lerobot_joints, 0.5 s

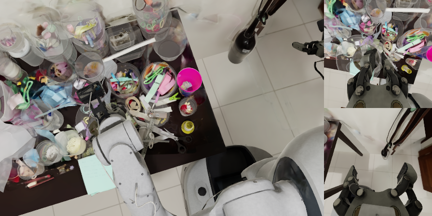R joints -88 -80 93 -126 -78 -4 64, 460 -246 202, 80 11 -59, 15 -99 2, 121. L joints 100 -51 -133 -121 41 6 -86, 348 524 273, 56 15 -81, 26 -96 0, 10. Camera 149 398 1029, 21 -5 -98, -24 -97 0
{"right_j1.pos": -88.1, "right_j2.pos": -79.6, "right_j3.pos": 92.5, "right_j4.pos": -125.7, "right_j5.pos": -77.8, "right_j6.pos": -3.8, "right_j7.pos": 64.4, "right_grip.pos": 100, "left_j1.pos": 100.2, "left_j2.pos": -50.5, "left_j3.pos": -133.0, "left_j4.pos": -121.4, "left_j5.pos": 40.6, "left_j6.pos": 6.3, "left_j7.pos": -86.0, "left_grip.pos": 8}

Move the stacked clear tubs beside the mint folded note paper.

{"right_j1.pos": -88.1, "right_j2.pos": -79.6, "right_j3.pos": 92.5, "right_j4.pos": -125.7, "right_j5.pos": -77.8, "right_j6.pos": -3.8, "right_j7.pos": 64.4, "right_grip.pos": 100, "left_j1.pos": 120.4, "left_j2.pos": -56.3, "left_j3.pos": -154.6, "left_j4.pos": -119.3, "left_j5.pos": 31.1, "left_j6.pos": 14.1, "left_j7.pos": -87.5, "left_grip.pos": 0}
